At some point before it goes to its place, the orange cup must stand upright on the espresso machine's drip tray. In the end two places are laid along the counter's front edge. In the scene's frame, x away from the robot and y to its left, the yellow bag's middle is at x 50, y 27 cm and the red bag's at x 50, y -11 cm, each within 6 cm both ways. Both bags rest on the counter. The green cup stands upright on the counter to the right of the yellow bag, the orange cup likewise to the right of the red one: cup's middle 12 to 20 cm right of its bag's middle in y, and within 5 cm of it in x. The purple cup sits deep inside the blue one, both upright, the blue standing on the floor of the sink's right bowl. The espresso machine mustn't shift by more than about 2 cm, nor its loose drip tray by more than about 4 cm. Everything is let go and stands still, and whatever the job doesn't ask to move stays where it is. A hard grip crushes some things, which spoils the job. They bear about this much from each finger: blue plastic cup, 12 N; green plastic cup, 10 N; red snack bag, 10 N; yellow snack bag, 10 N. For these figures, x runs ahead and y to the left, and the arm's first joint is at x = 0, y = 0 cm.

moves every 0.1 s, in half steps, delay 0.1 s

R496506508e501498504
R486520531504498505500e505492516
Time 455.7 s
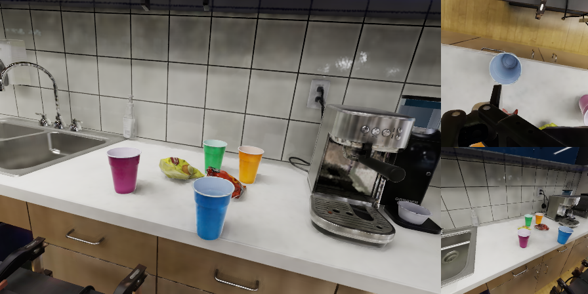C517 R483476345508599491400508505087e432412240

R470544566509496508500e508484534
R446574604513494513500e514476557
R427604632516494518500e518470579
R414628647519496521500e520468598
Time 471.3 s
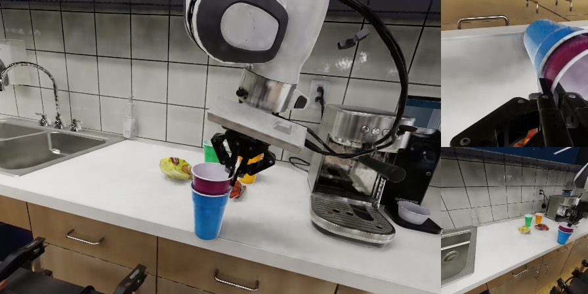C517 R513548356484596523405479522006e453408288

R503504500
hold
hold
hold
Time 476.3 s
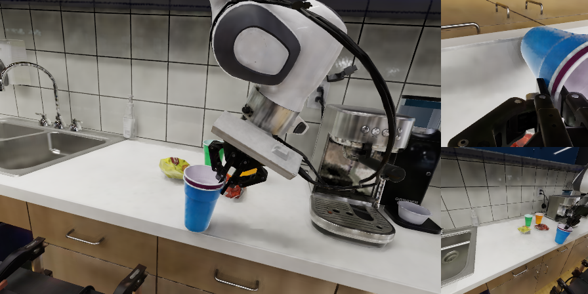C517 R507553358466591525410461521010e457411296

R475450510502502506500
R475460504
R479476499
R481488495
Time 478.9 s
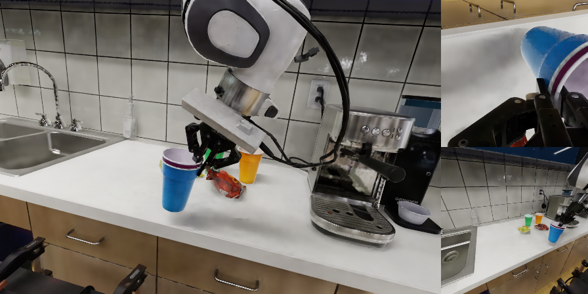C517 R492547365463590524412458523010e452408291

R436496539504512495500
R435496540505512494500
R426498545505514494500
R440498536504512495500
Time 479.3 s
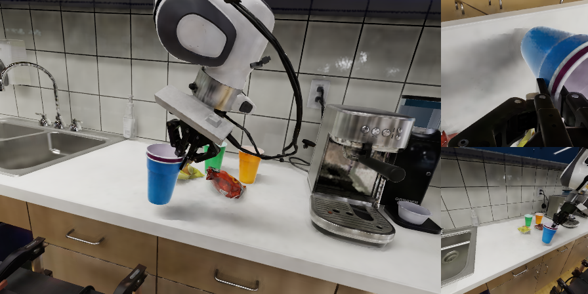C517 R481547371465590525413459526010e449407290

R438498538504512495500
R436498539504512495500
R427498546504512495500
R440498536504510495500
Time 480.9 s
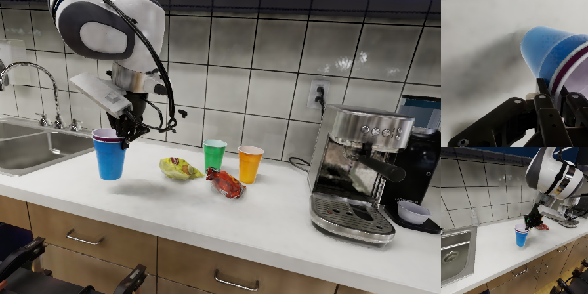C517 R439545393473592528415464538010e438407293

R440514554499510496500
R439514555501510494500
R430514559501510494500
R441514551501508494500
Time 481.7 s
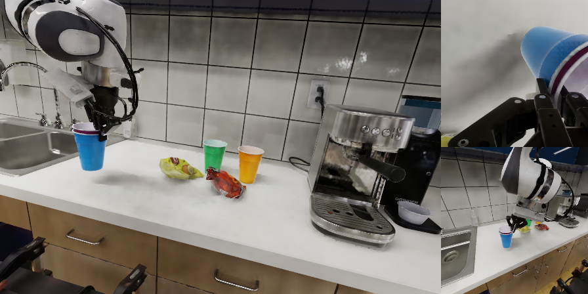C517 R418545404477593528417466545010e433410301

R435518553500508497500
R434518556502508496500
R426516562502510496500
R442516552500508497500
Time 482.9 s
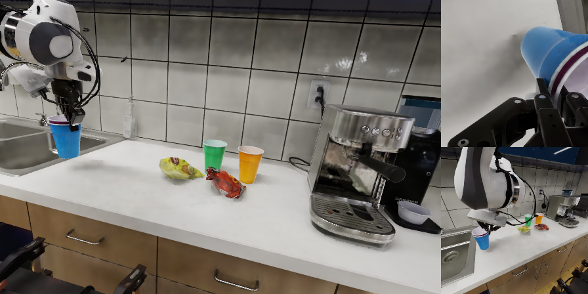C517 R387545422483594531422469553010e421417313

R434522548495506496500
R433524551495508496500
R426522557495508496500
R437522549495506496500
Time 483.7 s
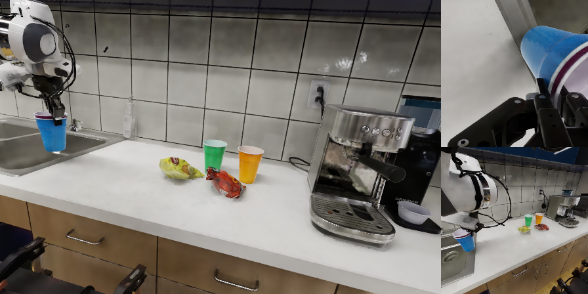C517 R367545434487594531425470559010e409425320

R432534550496506495500
R429536552495506496500
R423538557495508496500
R435536547496506495500
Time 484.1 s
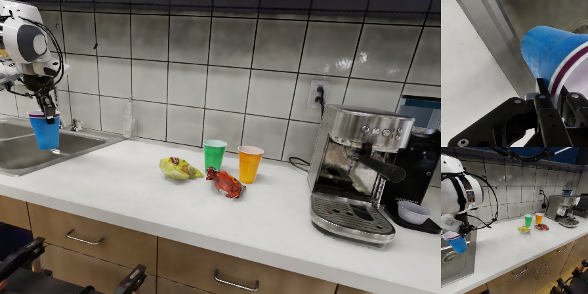C517 R356546439488595530427471561010e403432323

R432540550496506495500
R428544550495506494500
R434544548496506495500
R434556548496506495500
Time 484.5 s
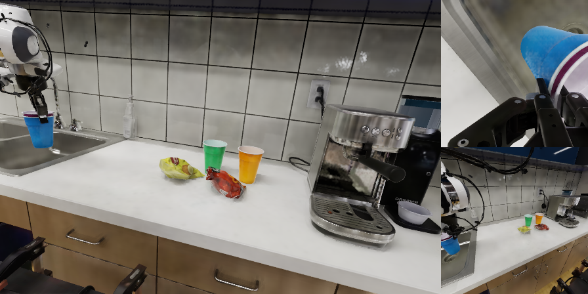C517 R345547446491595530428473564010e396441328

R434570546496506495500
R445590540496504495500
R456606534498504497500
R474620525
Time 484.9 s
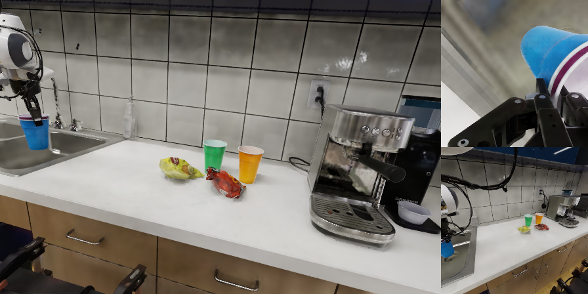C517 R338553450492595530430474566010e392450331

R485628517
R493616513
R494608512
R495598514
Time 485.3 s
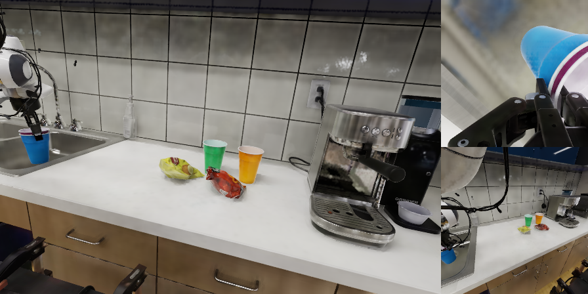C517 R336567451495596529429476567010e389461334

R497590512
R496582511
R495574509
R493562508498500507500
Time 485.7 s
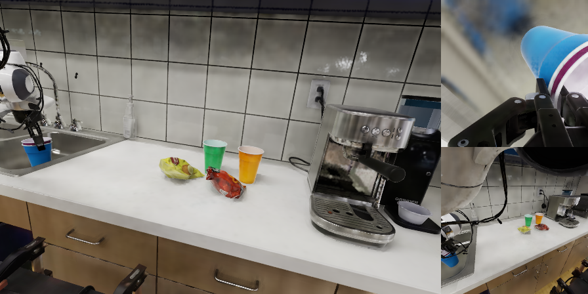C517 R336576451496596529429477567010e388467336

R494556505498500507500
R495552504498502507500
R496550501498502507500
R494550499499502508500
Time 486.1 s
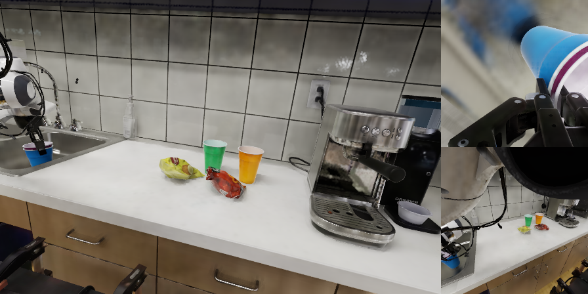C517 R337581452497596529429477566010e388471337

R496550498499500508500
R496550498499500508500
R496544498496502508500
R496540498496502508500
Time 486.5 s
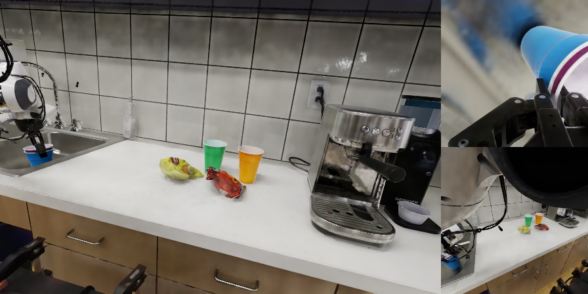C517 R337583452497595530429477566010e387472337

R494534499496502508500
R493532498496502508500
R493532498496502508500
R495532496496500508500
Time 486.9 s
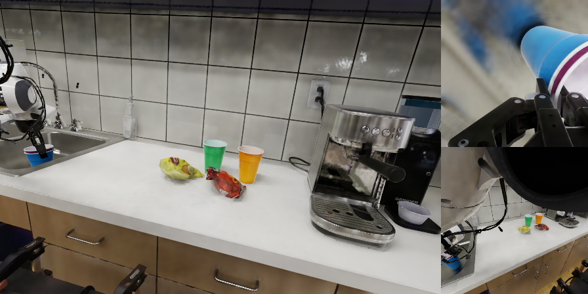C517 R337584452497595530429477566010e388473337

R496530498498500507500
R496520501
R496510501
R496502501
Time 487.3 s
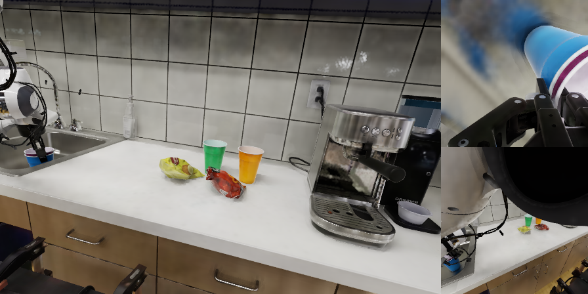C517 R337588452494596528431476568010e388475338

R497496500
R499496498
hold
hold
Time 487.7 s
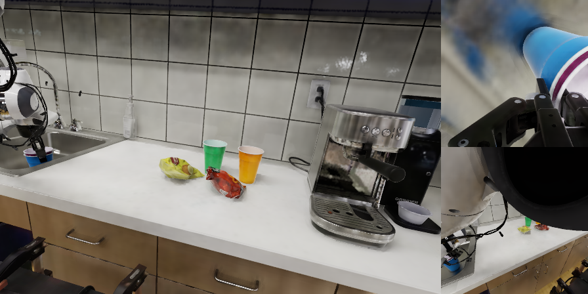C517 R336588452493596529430475567010e388476339

hold
hold
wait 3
R503498498500500500524
R503498498500500500524
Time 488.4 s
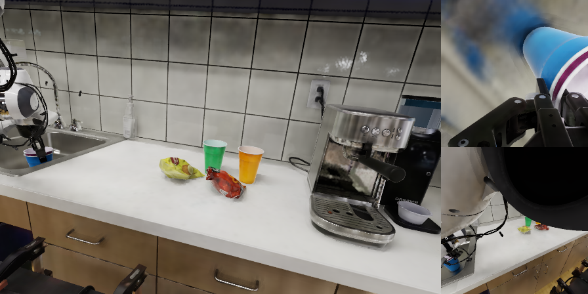C517 R336588452493596529430475567012e388476339

R502498496500500500521
R502498496500500500512
R504472489
R505448481
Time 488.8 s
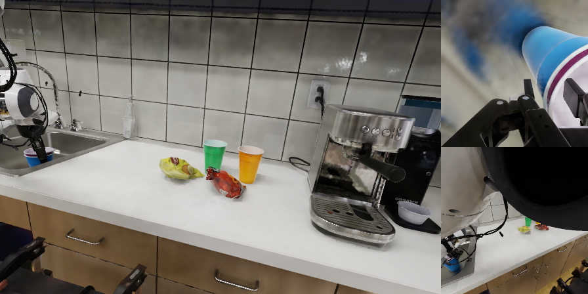C517 R336588452493595529430475567035e388475338

R512418473
R517398467
R530382464
R544374466
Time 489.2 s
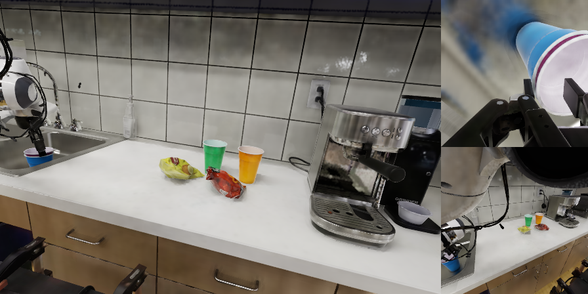C517 R336578451492595530430473566035e389467337

R553380467496502495500
R556388467496502495500
R546426467494502495500
R534460472492502493500
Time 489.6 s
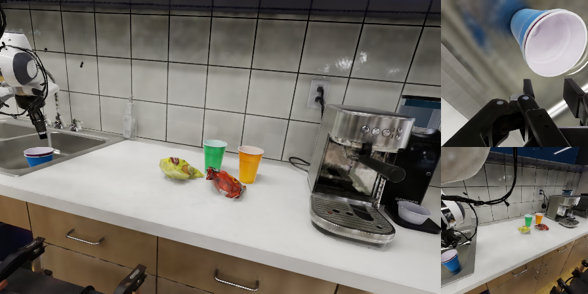C517 R341560450491595531430471566035e392453333

R523484477494502492500
R518498484495500494500
R513500487497500492500
R512496493498500494500
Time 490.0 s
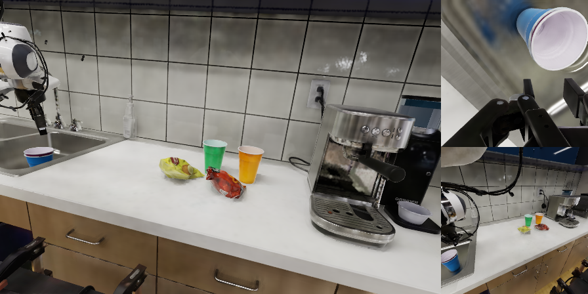C517 R343558447491595529430473566035e393448331

R509492495
R508492497
R504494499
R503496500
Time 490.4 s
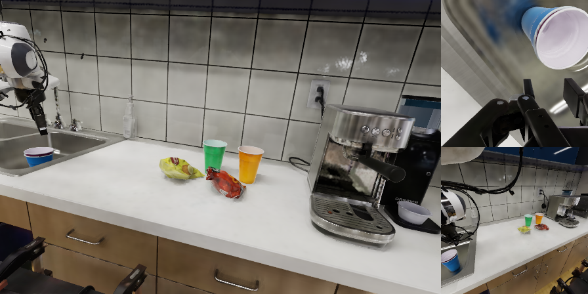C517 R344557447493596529430475567035e393447330

R503500500
hold
hold
hold
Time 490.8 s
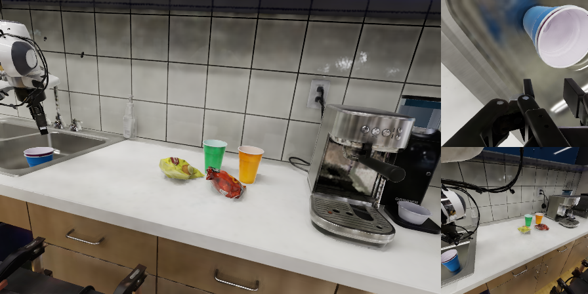C517 R344557446493596528429475566035e393447330

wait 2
R510498507e505500504
R546496520499498496500e519496511
R603492539498492491500e543490523
R670488556496484485500e571480534
R731482564494478479500e600472542
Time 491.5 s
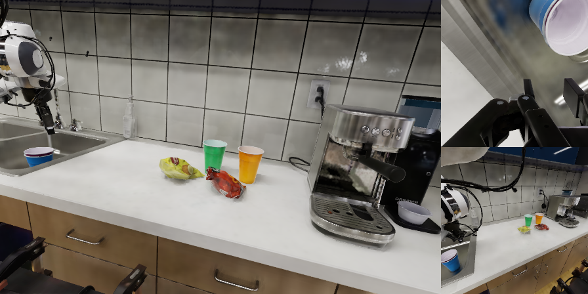C517 R352557450497596529428478565035e396446332

R776476560491472479500e625464540
R698480534492476486500e596470527
R710476520489474486500e605466518
R733472505487468483500e613462509
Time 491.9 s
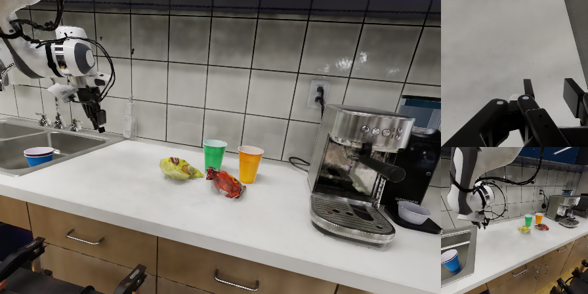C517 R392554460506596526420489559035e411443337

R784468491484462479500e631458503
R714474489487470487500e603468499
R726470475486470485500e608466490
R725468458483468485500e607466481
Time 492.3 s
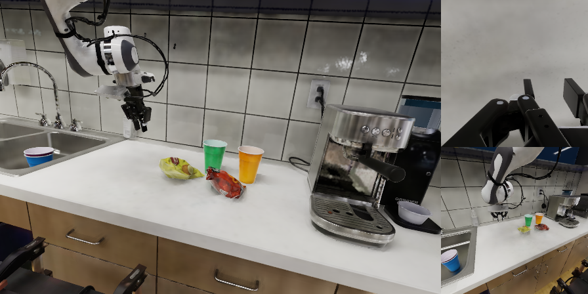C517 R433550461514597521412502548035e428438339

R743466442481464482500e609464471
R746464432481466485500e609464464
R718466429483470488500e595468462
R664472437485474491500e573474464
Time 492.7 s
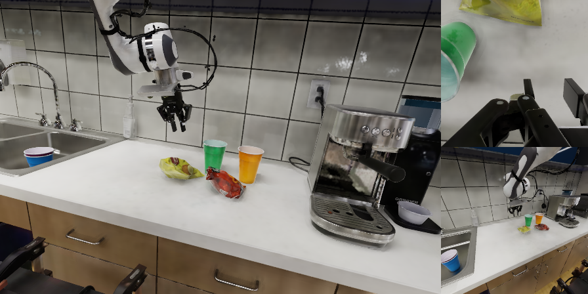C517 R477545451523596514407518532035e444433335

R597480456491480495500e546482475
R536488478494486499500e523488485
R500494493497490502500
R487498503498494501500
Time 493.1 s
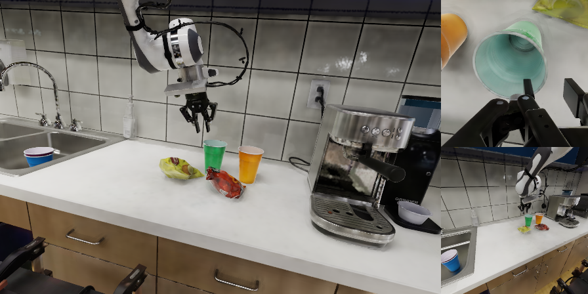C517 R490542445525596512406522525035e451431332

R491498505
R497498502
hold
hold
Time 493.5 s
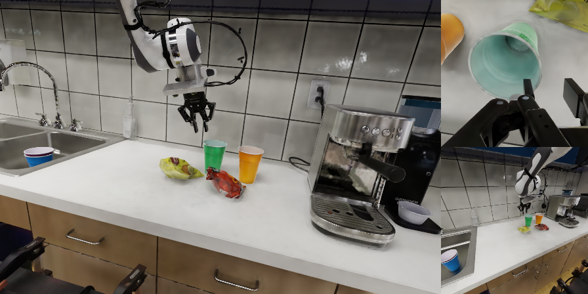C517 R489542445525596512405522524035e450431332

hold
hold
hold
hold
hold
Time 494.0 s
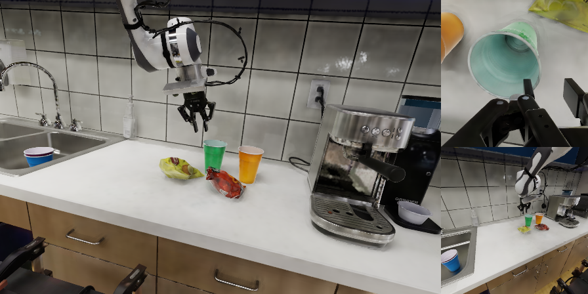C517 R489542445525596512405521523034e451430332

hold
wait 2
R505520504500500500506
R509538505500500500506
R516558508500500500506
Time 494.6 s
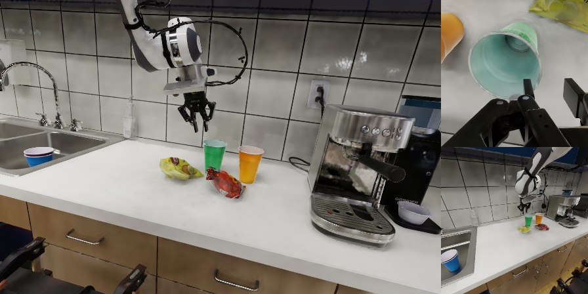C517 R489542445524596512405521523037e451431332

R519572511
R519572518
R518564524
R516544528507498500500
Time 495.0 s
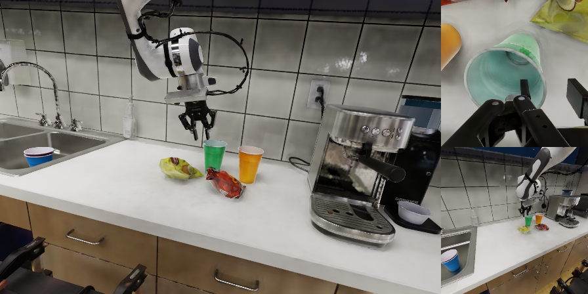C517 R490550443524597509405521523041e452433334

R516536531507498500500
R516530531506498498500
R515530529506498498500
R513532530506498498500
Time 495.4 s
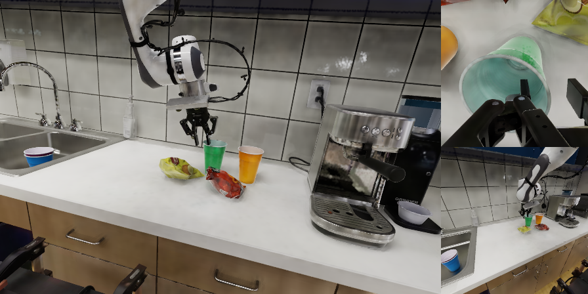C517 R492555443523597509405521523041e453436336

R513532530506498498500
R515532529506498498500
R515532529508498497500
R515526529508498497500
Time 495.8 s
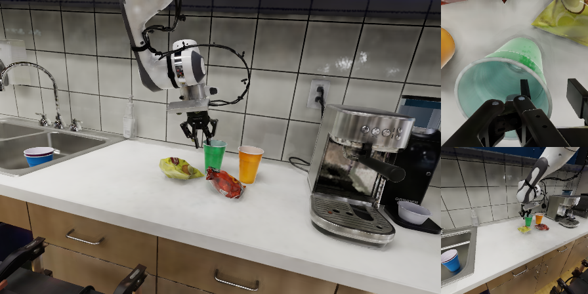C517 R492557443523597509405521523041e454437337

R514520527508500497500
R512514526506500498500
R512512526506500498500
R511512524506500498500
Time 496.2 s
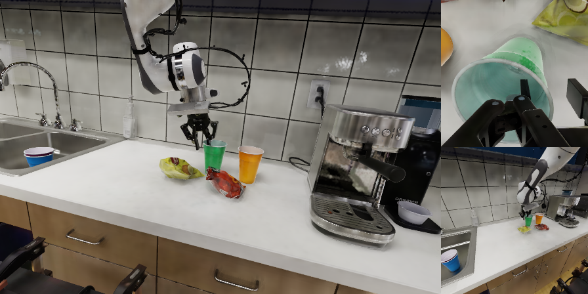C517 R492559444523597509405521523041e454438337

R511514524506500498500
R509514521
R507510515
R505506509
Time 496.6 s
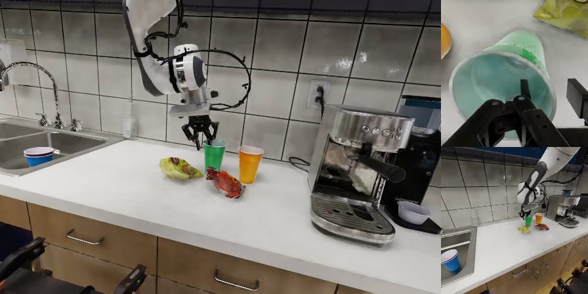C517 R493560446523597511405520523041e454440338

R501500504
R500496500
R499496498
R498496497
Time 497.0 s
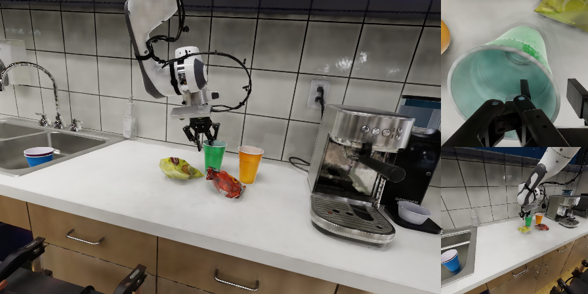C517 R494561447524596512405521523041e455441339

R496496495
R496498495
R499498496
R499498496
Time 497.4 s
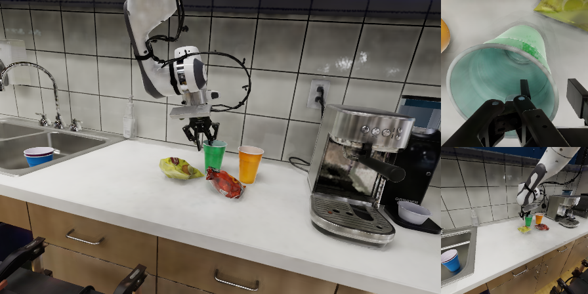C517 R494561448524596512405521523041e454441339

R499498496
R499498496
R499498496
R497498492
R497498490
R497498490
R497498490
R495498491500500500467
R495496491500500500467
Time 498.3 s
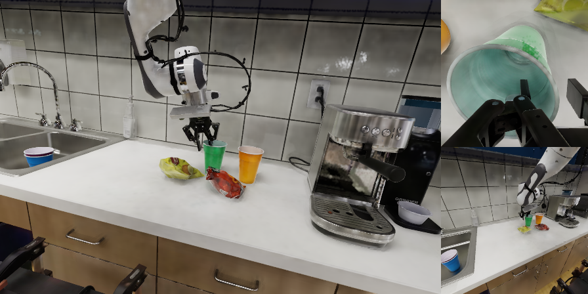C517 R494561447524596512405521523039e454441339

R497496492500500500471
R498494494500498500480
R500496497500498500489
hold
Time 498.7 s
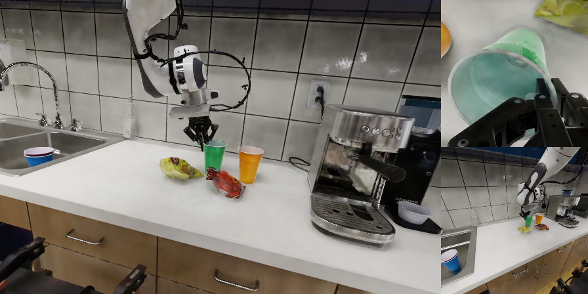C517 R493560446524596512405521523009e454440339

R507498500500500493500
R512498499497500487500
R516496498495500481500
R516496498495500476500
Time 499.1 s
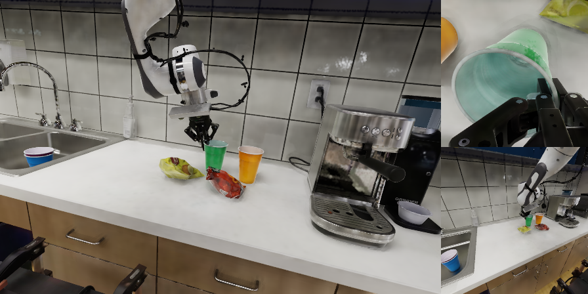C517 R495559446528595511406525523008e453440339

R518494497495500476500
R519496495492500476500
R521486494493502480500
R525478493492502483500
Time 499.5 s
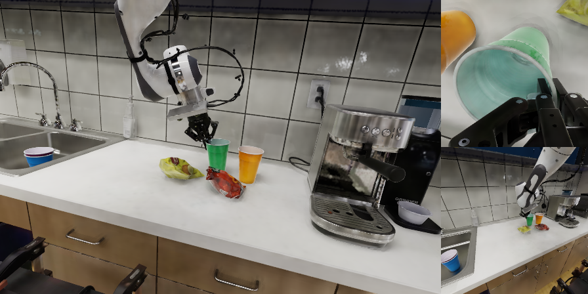C517 R497558445539592510409536521008e449439339

R530464492493502488500
R532448493494502492500
R524456495495502496500
R514468495494502499500
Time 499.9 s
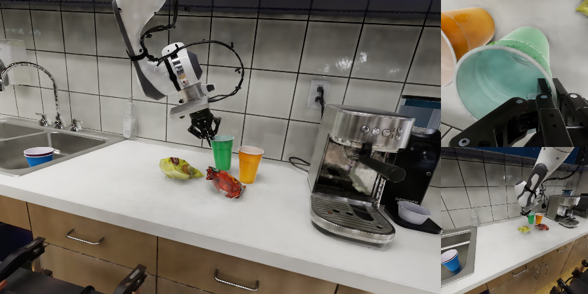C517 R501553445544589509412541522008e447438339

R504486495494500499500
R501498494493500500500
R501504494493498500500
R501504494493498500500
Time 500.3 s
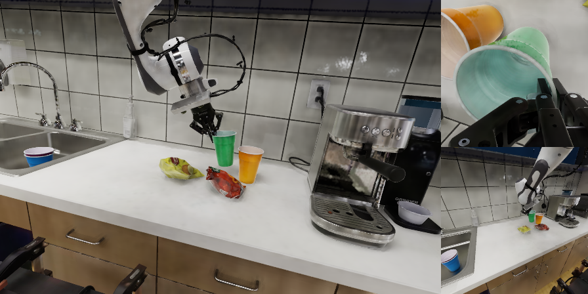C517 R502550445545589509412542523008e447437338

R499502498494498499500
hold
R496500505
R499498508
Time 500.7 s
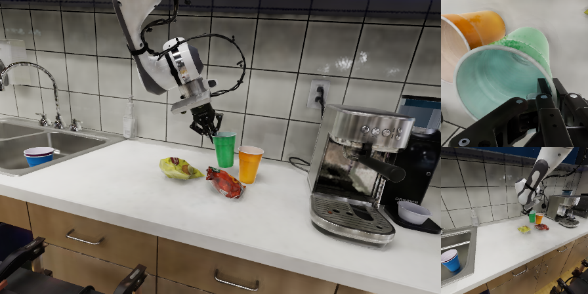C517 R502551443545589507412543521008e447437338

R500498507
R503500508
R504502505
R502504503
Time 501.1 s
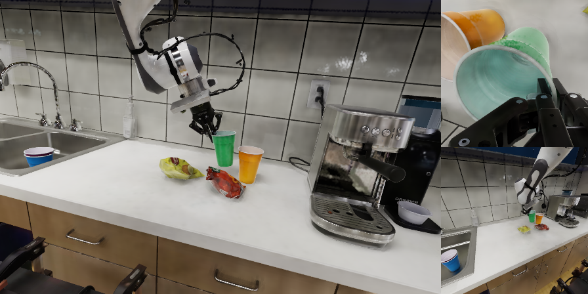C517 R502550444545589507412543521008e447437338

R502504503
R502504503
R484480492500500503500
R464454482
R440430471501500504500
R420412458502500506500
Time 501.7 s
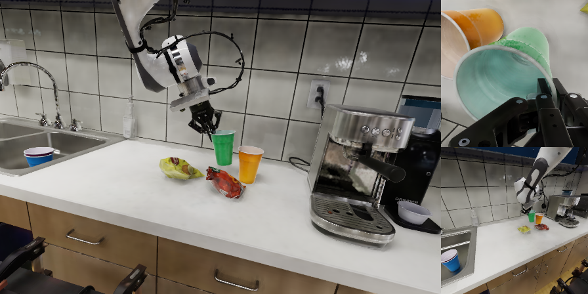C517 R500548444544589507412542521008e447436337

R406422444502502506500
R399438434500502507500
R409460434500504507500
R410478433502504509500
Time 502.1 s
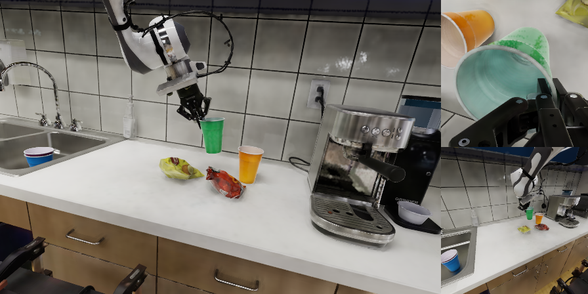C517 R489537442543590508411541519008e443428331

R409488434502506509500
R409494434503506508500
R407494428503506508500
R407494422503506508500
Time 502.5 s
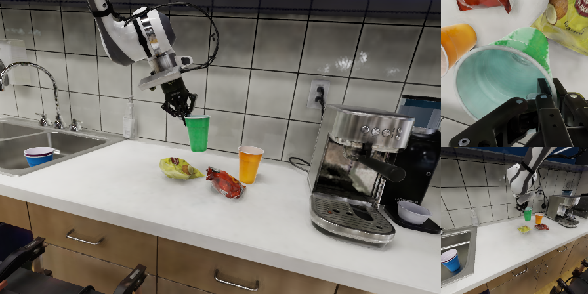C517 R476536437540591508410538519008e440423325

R411492417503506508500
R431492427505506506500
R436490420505504506500
R437492415505504506500
